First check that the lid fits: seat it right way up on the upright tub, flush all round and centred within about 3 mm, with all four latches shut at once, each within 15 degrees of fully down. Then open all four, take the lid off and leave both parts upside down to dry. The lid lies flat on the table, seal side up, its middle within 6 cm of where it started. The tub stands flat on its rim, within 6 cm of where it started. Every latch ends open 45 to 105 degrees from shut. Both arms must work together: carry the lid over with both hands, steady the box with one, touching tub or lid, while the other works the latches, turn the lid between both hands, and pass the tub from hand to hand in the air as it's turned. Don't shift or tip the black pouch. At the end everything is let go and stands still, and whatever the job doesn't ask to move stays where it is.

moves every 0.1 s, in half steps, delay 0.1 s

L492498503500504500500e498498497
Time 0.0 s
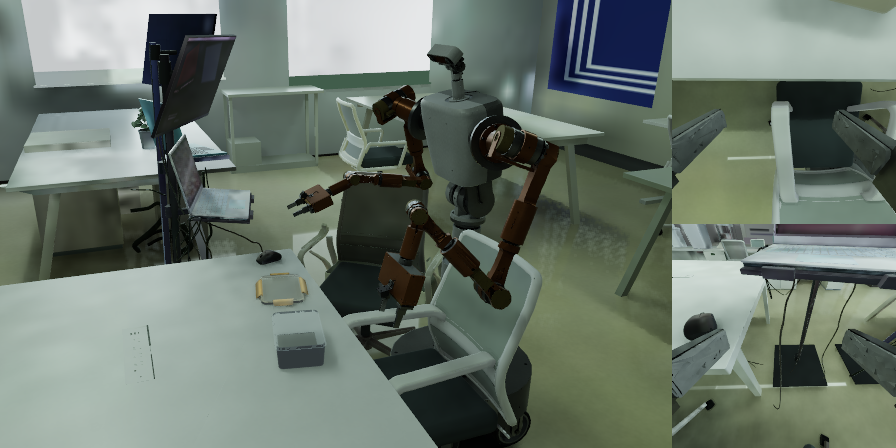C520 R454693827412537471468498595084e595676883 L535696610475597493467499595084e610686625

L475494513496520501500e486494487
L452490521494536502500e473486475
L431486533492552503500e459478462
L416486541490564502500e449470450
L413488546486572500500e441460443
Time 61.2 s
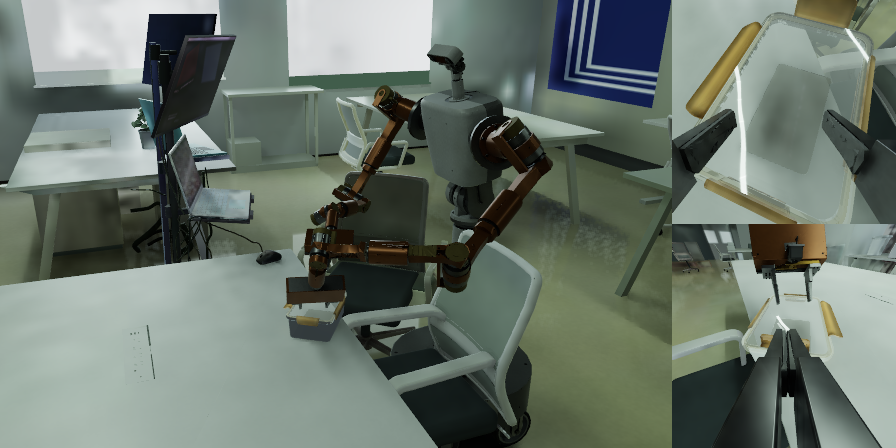C520 R492690680493535407400500508000e524683825 L484701640493576565599500511067e572642586

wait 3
R499500491507504500540 L503490501
R496500481513506498540 L503478501
R497500475516504499540 L502474499
R496498476516504499528 L499472498
R497498485509502499516 L499482498
R499498484509502499500e478484476 L510492498508496502460
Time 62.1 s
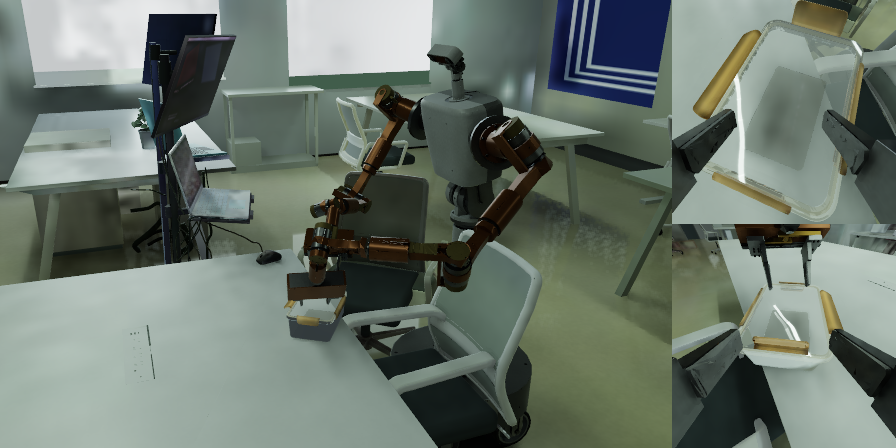C520 R492690675490546412401500512067e523680816 L484698640493576564599500511067e574642584

R497502478516504499500e474478462 L521496495517494503460
R495498475519504499500 L529500492519494504460
R496498476516504499500 L526502492517494503468
R497498475515504497500 L526502492517494503483
R496500476517506496500 L529500492519494504500
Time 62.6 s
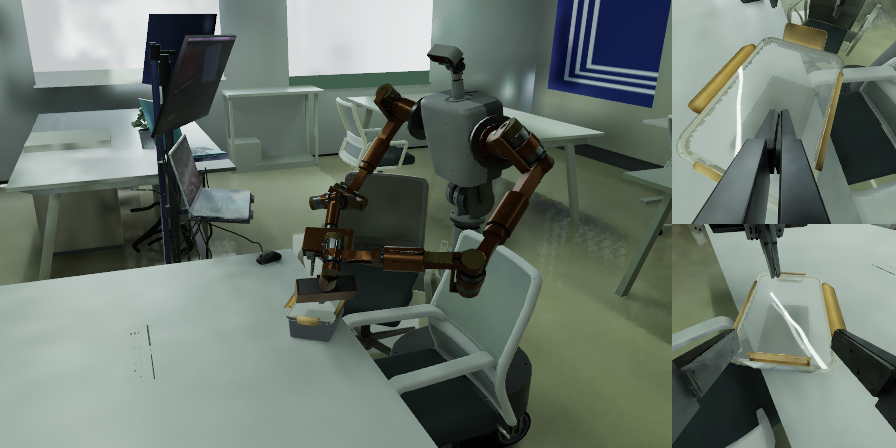C520 R490692671488558420401500515067e520675807 L490697639488566574599500515000e582645581

R496498473518504497500 L530502491519494504500
R497498475516504499500 L526502492517494503500
R496498476516504499500 L524500493518494502500
R497498475516504499500e482460454 L527500493519494504500
R497498475516504499500 L529500492519492504500
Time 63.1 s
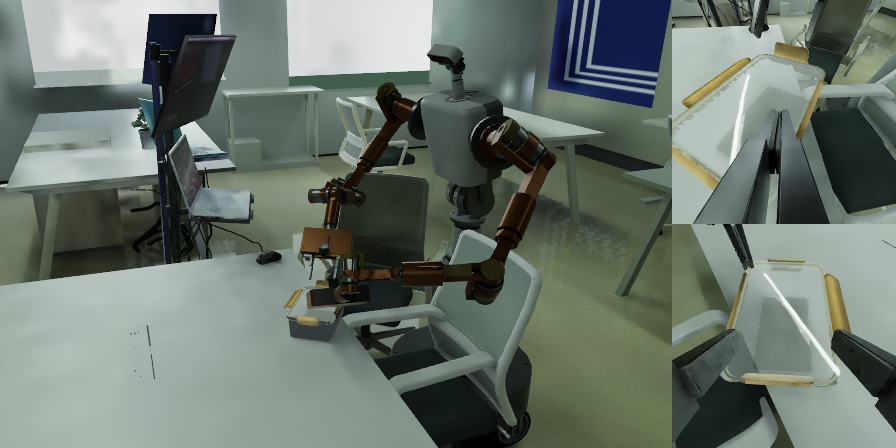C520 R489693665486571431402500520067e517667795 L496696637482552583598501521000e593650579

R497498478516504499500 L526500492518494502500
R497506482509502499500 L520500494514496503500
R499514488 L515500497511496502500
R500520493 L514502495508496502500
R499518496 L512500496508498502500
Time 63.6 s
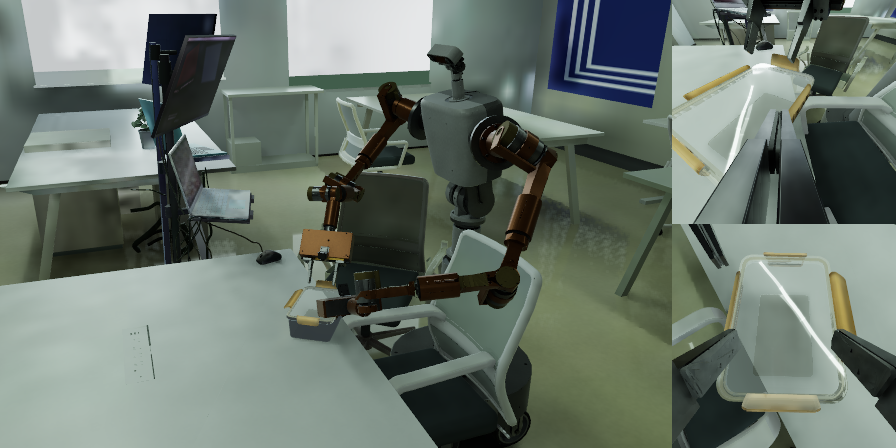C520 R488694660485576437402499522067e515660786 L501696635476540588597500526000e601654579

R499516496 L510500498508498502500
R499514496 L509500499506498501500
R499514496 L509500499506498501500
R499512496 L508500497506498501500
R501510494 L506500498506498501500
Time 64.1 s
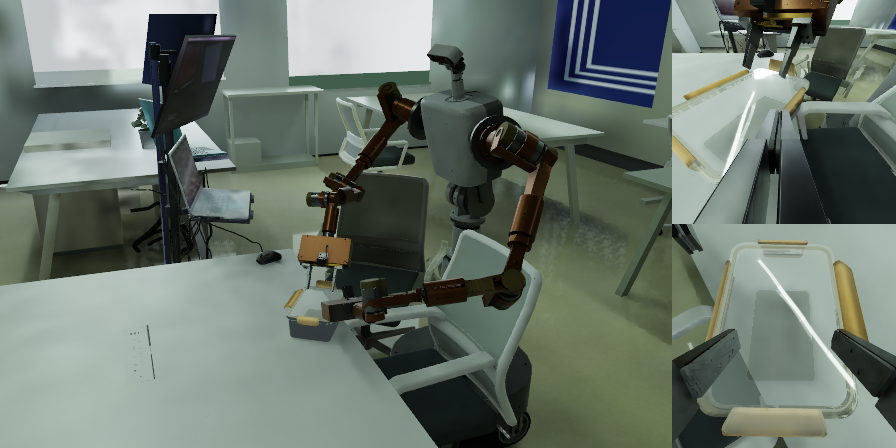C520 R487698659485577437403499522067e516660786 L504696634474535590596500528000e604656580

R499510496 L506500498
R501508497 L506498498504500499500
R501506497 L506498498506500501500
R502506499
R501506502
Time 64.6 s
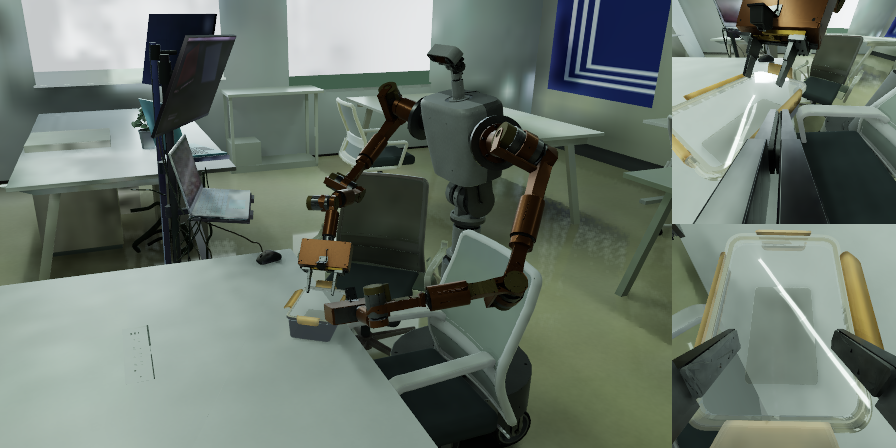C520 R488701659485577437403499522067e516660786 L505696633473531591596499528000e606657580

R501506502
R499504503
R499504503
R501504502
R502504503
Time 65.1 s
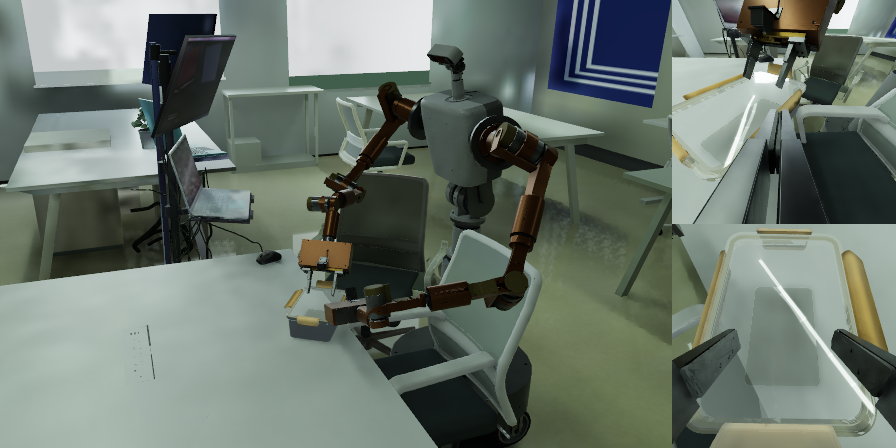C520 R488701659485576437403499522067e517660786 L505696634473531591596499528000e606657580

R502504503
R499506503
R499506503
R502506503
R502506503
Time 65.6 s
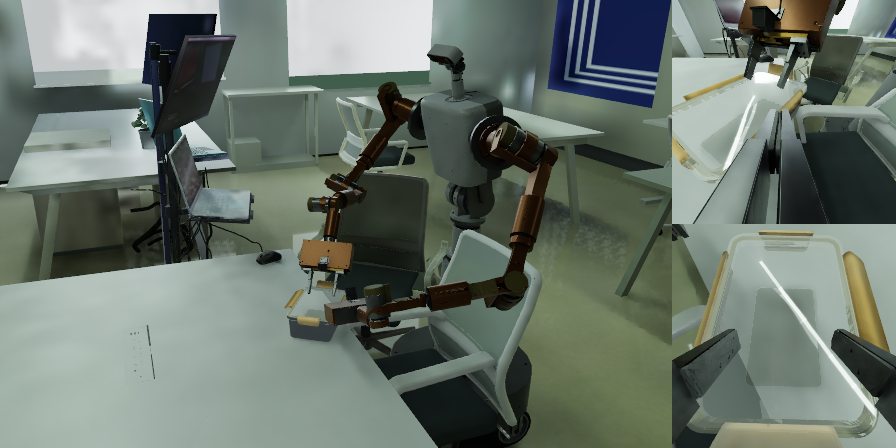C520 R488701658485575436402499522067e517661786 L505696634473531591596499528000e606657581

R502506503
R499506503
R499504503
R501504502
R501504502
R502504503
R501504502
R501504502
R502504503
R499504503
R499504503 L500512500
R501504502 L501524502
L503528501
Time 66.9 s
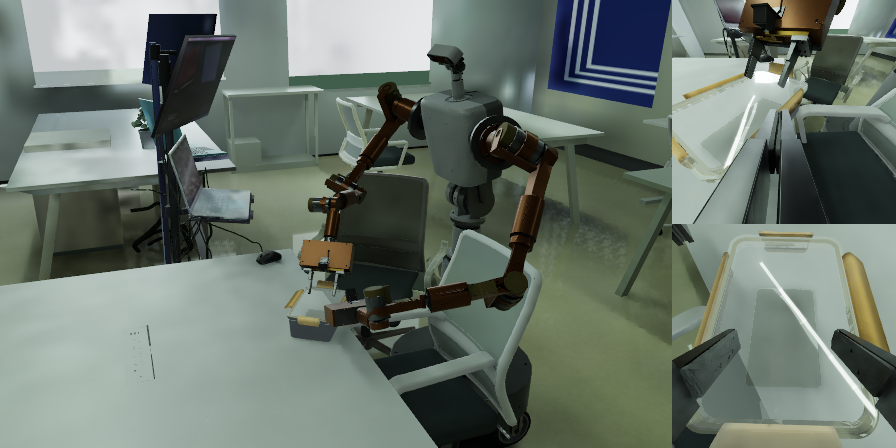C520 R489701658485575435402499522067e517661787 L505698634473530591596500529000e606658581

R501504502 L503528501
R501504502 L503530501
R499502503 L503530501
R501504504 L503528501498502501500
R502504503 L501520502
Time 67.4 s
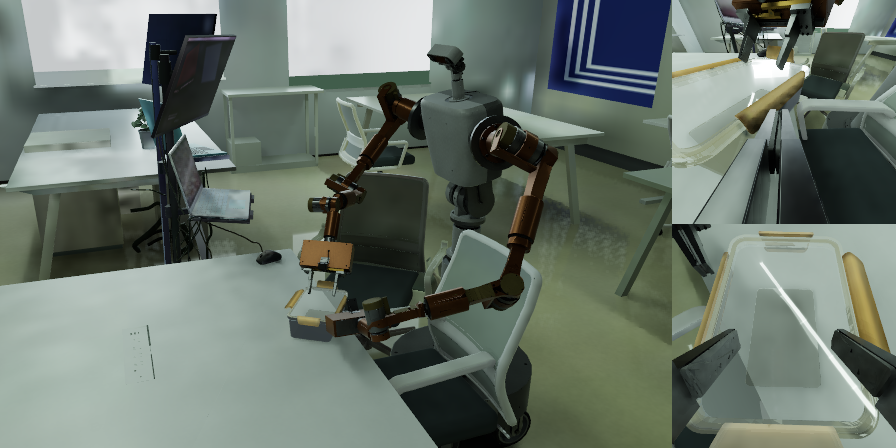C520 R489701658485575435402499522067e517661787 L507706633473531591596500528000e604660584

R501504502 L499522503
R499504503 L497526502
R501504502 L496528501
R501504502 L496528501
R501504502 L497520502
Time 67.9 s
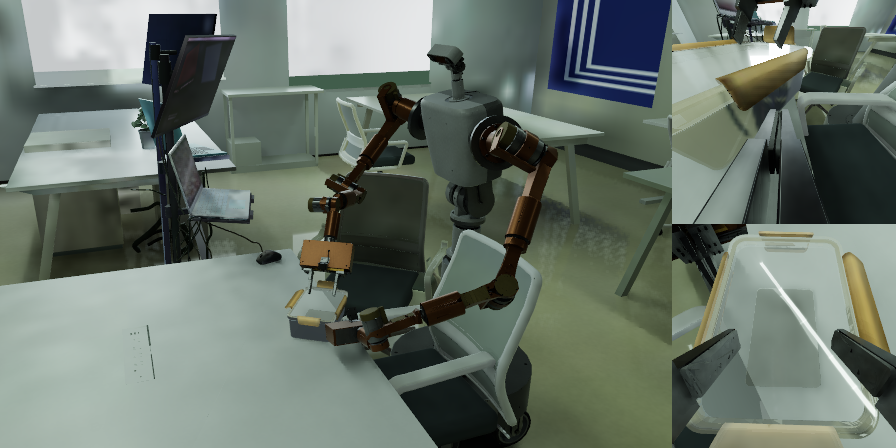C520 R489701658485575435402499522067e517661787 L506712633473531591596500528000e602661586

R499504503 L489510505
R499504503 L479502505
R501504502 L479498505
R501504502 L482498505
R499504503 L491492504
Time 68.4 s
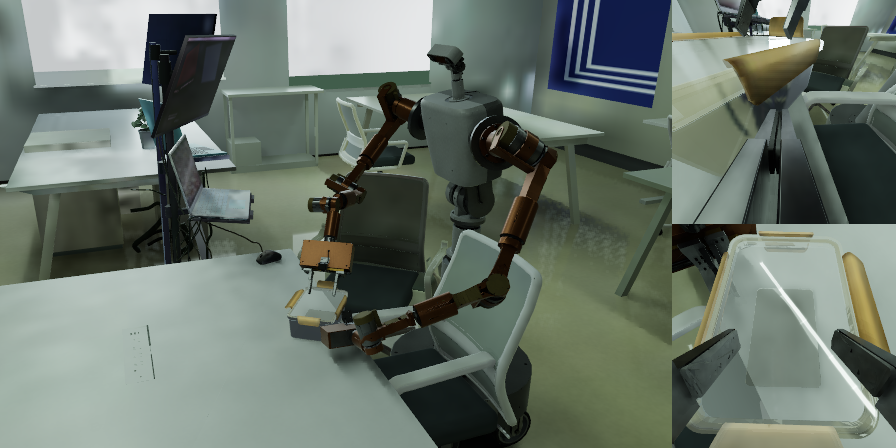C520 R489701658485575435402500522067e517661787 L502714634473531591596500528000e598662588

R501504504 L498486501
R502504503 L503488498
R501504502 L504490499
L506490498
R501504502 L510490498
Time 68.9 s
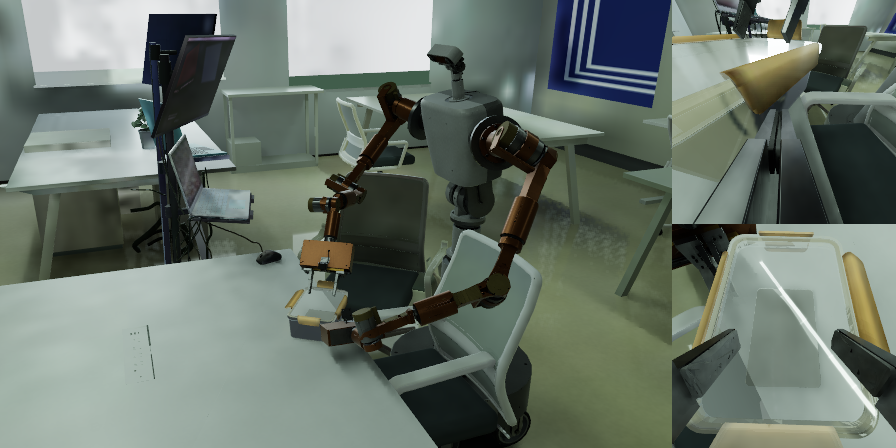C520 R489701658485575435402500522067e517661787 L503712635474532591596499527000e598661588

R501504502 L512490496
R501504502 L510490498
R499504503 L509488496
R501504504 L509486496
R502504503 L505498487
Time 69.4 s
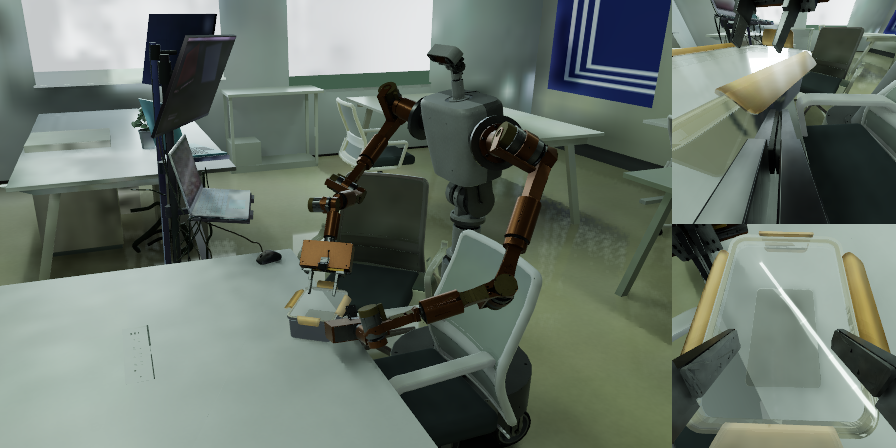C520 R489701658485575435402500522067e517661787 L506709634475531592596500527000e602661586

R501504502 L500510478
R501504502 L497514475
R501504502 L497512478
R501504502 L490506478500496500500
R499504503 L484502477500492500500
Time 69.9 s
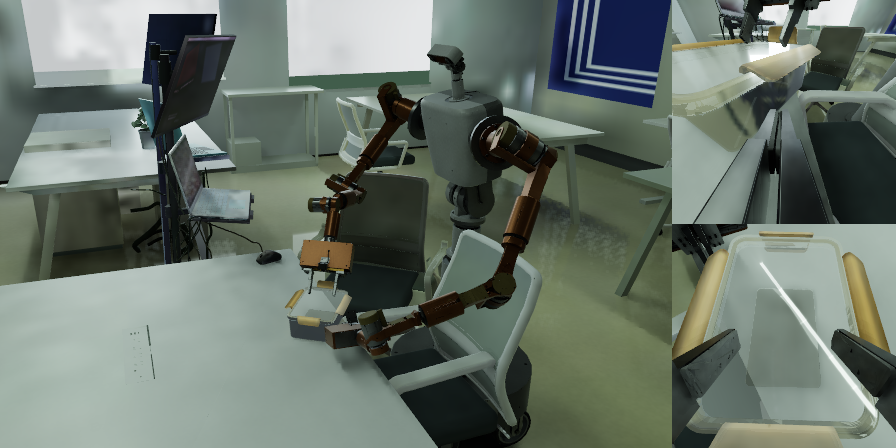C520 R489701658485575435402500522067e517661787 L505711629473531591596500528000e600660585

R501502502 L482502478500490500500
R501504502 L482504478500490500500
R501504504 L483502475500492500500
R499504503 L483502475500492500500
R501504502 L481502476500490500500
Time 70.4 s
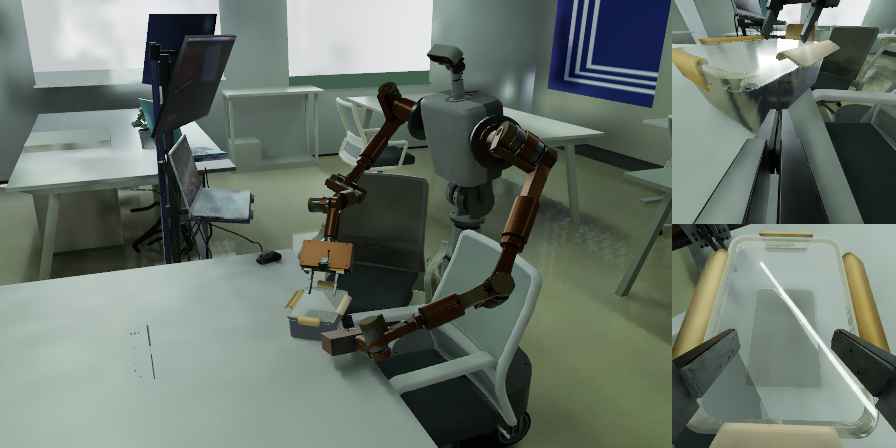C520 R489701658485575435402500522067e517661787 L501712623467531589594500535000e599660585

R501504502 L482502478500490500500
R499504503 L478502486500492500500
R499504503 L474502494500492500500
R501504502 L470502499500492500500
R501504502 L470504499500492500500
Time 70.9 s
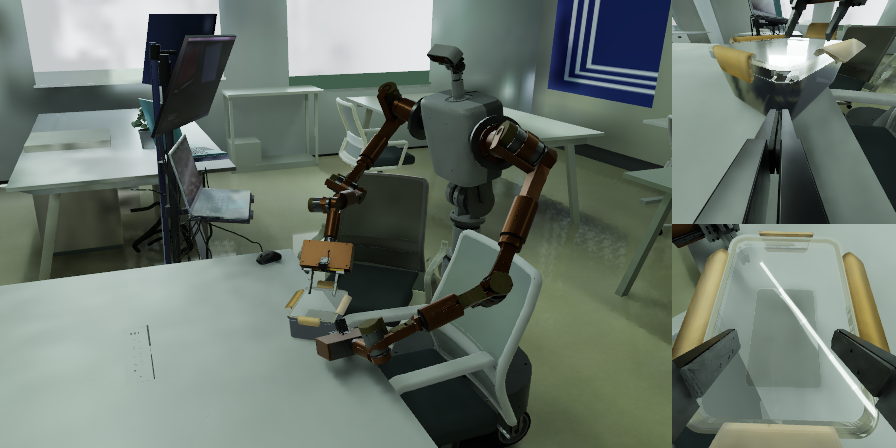C520 R489701658485575435402500522067e517661787 L496712619459531586590500543000e598659585

R502504503 L470502499500490500500
R499504503 L472502498500490500500
R499504503 L472504498500490500500
R501504502 L473504499502492499500
R501504502 L480502509
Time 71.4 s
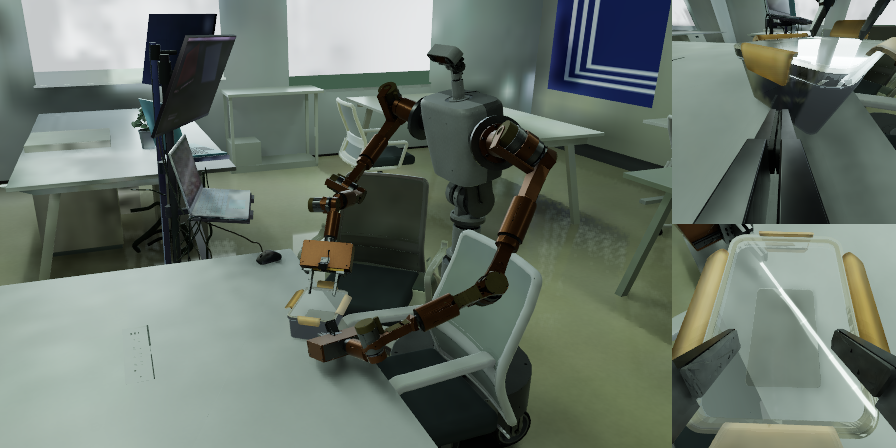C520 R489701658485575435402500522067e517661787 L488713618452531582586500550000e595660587

R499502503 L481502518
R499504503 L482504523
R501504502 L483502521
R501504502 L493500517
R501504504 L500500514
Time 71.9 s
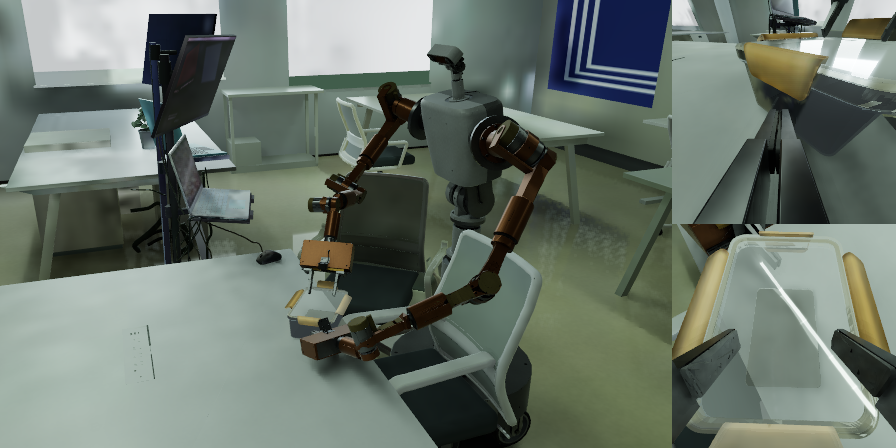C520 R489701658485575435402500522067e517661787 L483714622451531582586500552000e593661590

R499504503 L501492509
R501504502 L502490503
R501504502 L501488497
R501504502 L499488496
R501504502 L497490492
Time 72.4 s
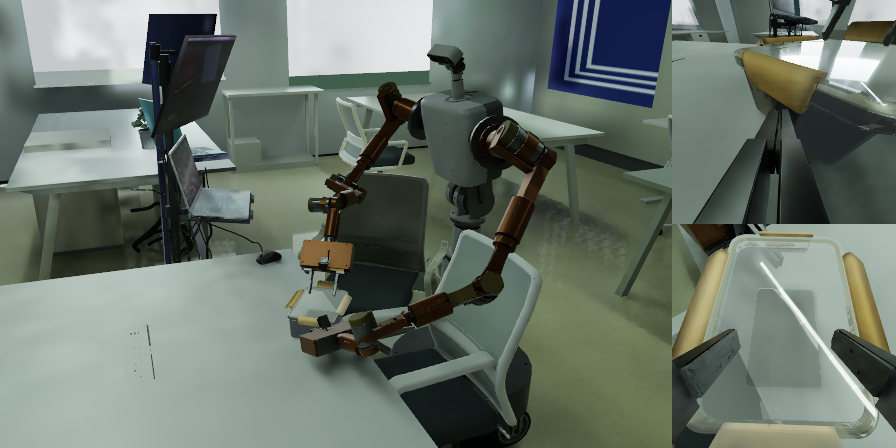C520 R489701658485575435402499521067e517661787 L483712623451531581585500552000e594661589

R499504503 L498492490
R499504503 L496488483
R501504502 L494482480
R501504504 L494474485
R501504504 L496470491
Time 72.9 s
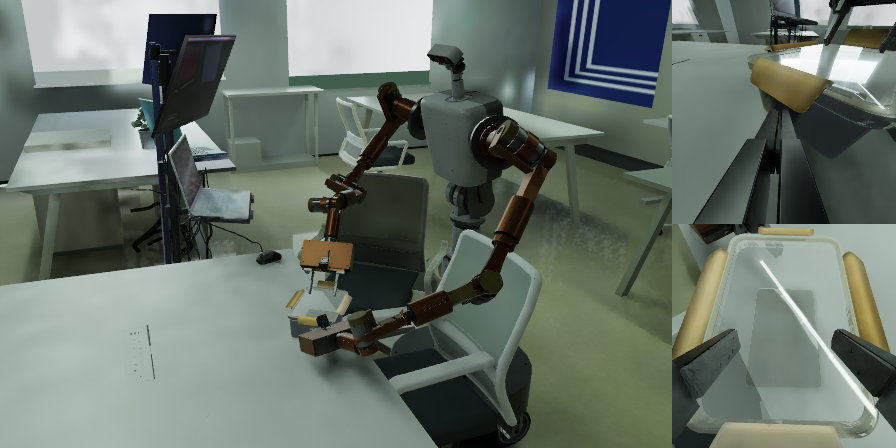C520 R489701658485575435402499521067e517661787 L483709619451532581585499552000e593659587

R501504502 L499470498
L501474504
R499504503 L502474510
R499504503 L505476511
R499504503 L506484513
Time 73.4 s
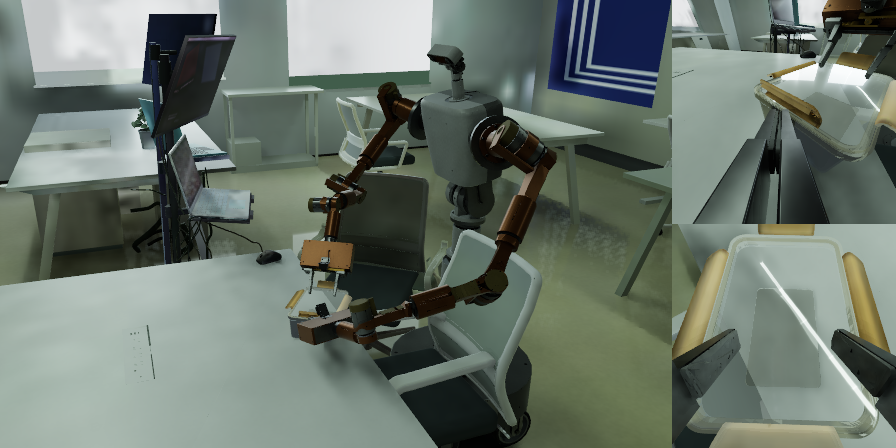C520 R489701658485575435402499521067e518661787 L482701621451531582586499551000e595658585

L505490514
R501504502 L504496512
L504500512
R499504503 L496482483
R499504503 L488464455
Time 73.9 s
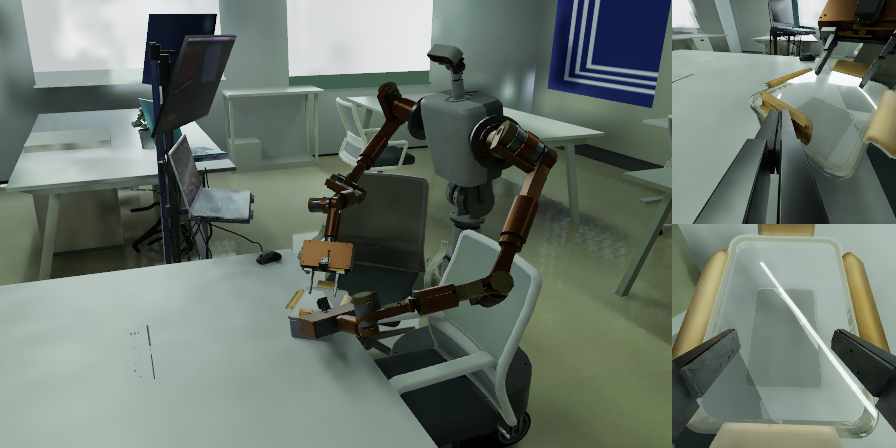C520 R489701658485575435402499521067e518661787 L483699623451531582586500551000e598658584

L490474468
L496492491
R499504503 L500500500
R501504502
hold
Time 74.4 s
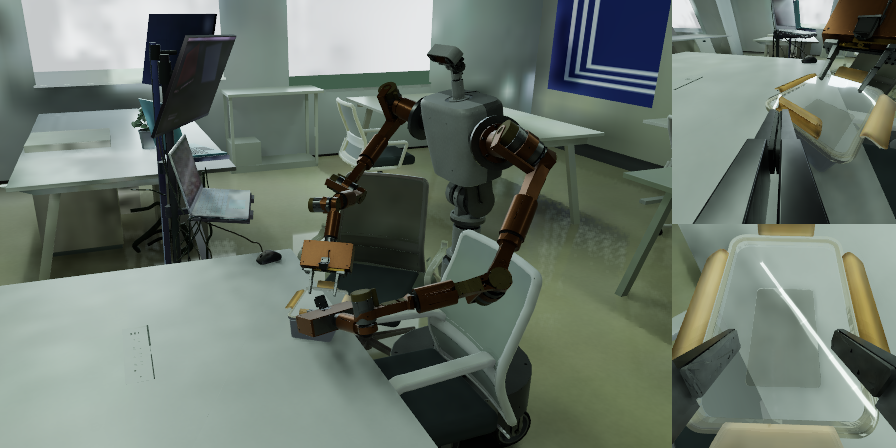C520 R489701658485575435402499521067e517661787 L482694618451531581585500552000e595654582

R499504503
R499504503
R501504502
R499492503 L500496507487512499540
R499480503 L501494512476524497540
R502478506500500500517 L498488511473528497540
R501476509497500499517 L498488511473530497540
R503478515497500499505 L498488511473530497532
R504482519497502499500 L496490512474528498511
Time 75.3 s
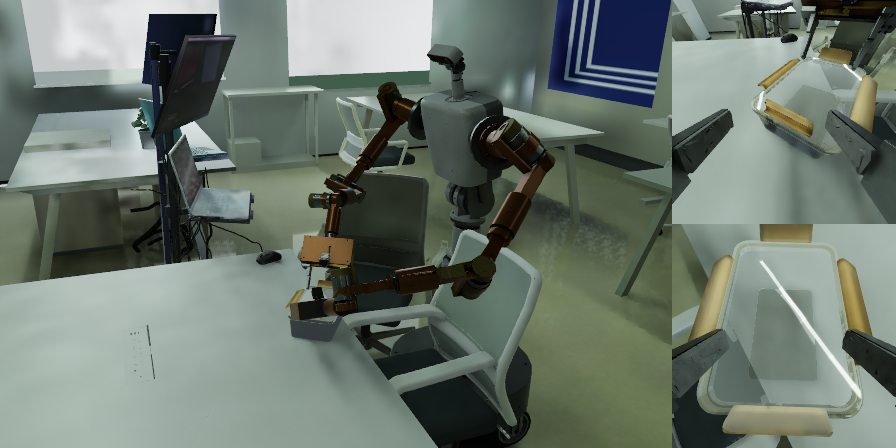C520 R490698661486576436402499521084e517662788 L482693622471549582595505531077e585647581

R504490512 L496492508484516499500
R501492512498500501500 L497492507487514499500
R502488513497500502500 L500494507482520498500
R502488513 L498492508483518497500
R502490513 L498492508484516499500
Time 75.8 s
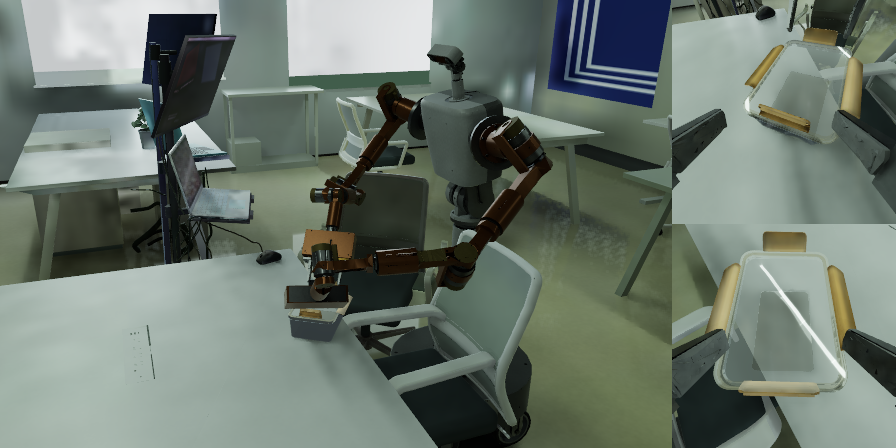C520 R490694664485574434402499522084e517665792 L482691624488564576599507510083e574639583

R502490510497500499500 L500494507484516499500
R502490510 L499494506487516499500
R502492510 L497494507490514500500
R501492509498500501500 L499496506489512498500
R500494507 L499496506489510498500
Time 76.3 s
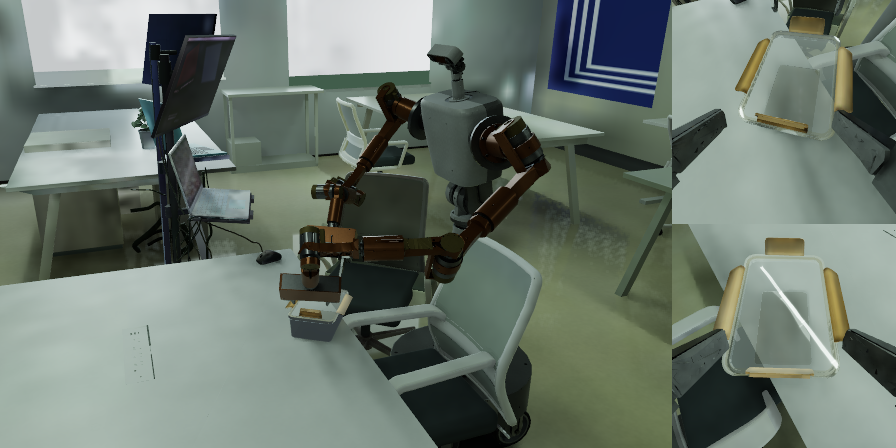C520 R491692667485573433402499522084e517667794 L482691625498572570600506498083e567635585

R500496507 L498496504490510500500
R502494506497500499500 L499496503493510500500
R502494506 L499496503493508500500
R502496506 L499496503493506500500
R501496504 L499498503494506499500
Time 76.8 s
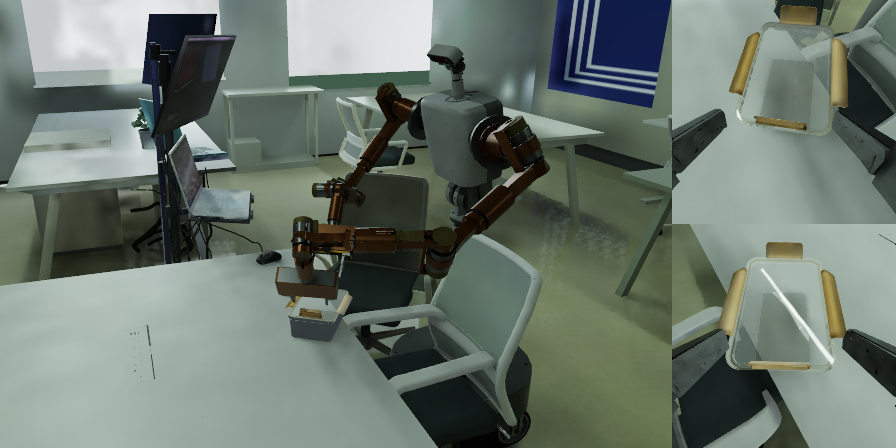C520 R491691669484572432402499522084e517668796 L482690626504577564599504489083e563632587

R501496504 L499498503496506498500
R501496504 L499498503494506499500
R501496502 L499498503496504501500
R501498502498500501500 L498498501496504501500
R501498504 L498498501494506499500
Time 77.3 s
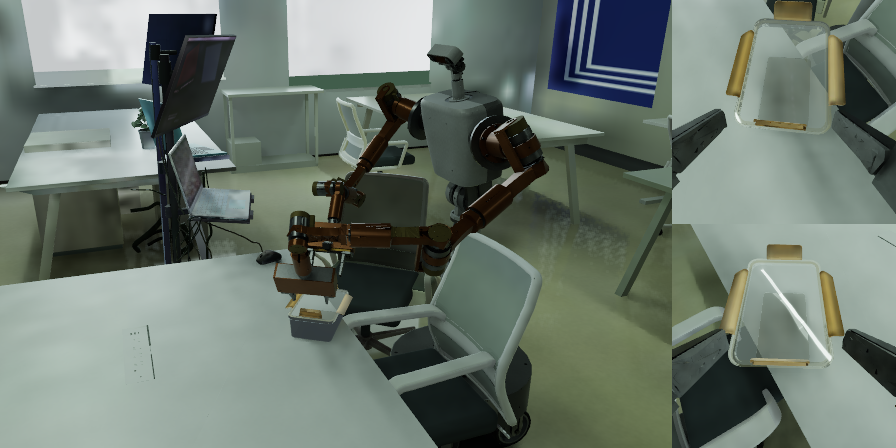C520 R491690670484572432402499522084e517668797 L482690627507580560599503484083e561631588

R501498504 L499498503496506498500
R501496504 L499498503497504499500
R501496504 L499498503496504501500
R501496502497500499500 L499498503494506499500
R501498502 L499498503494506499500
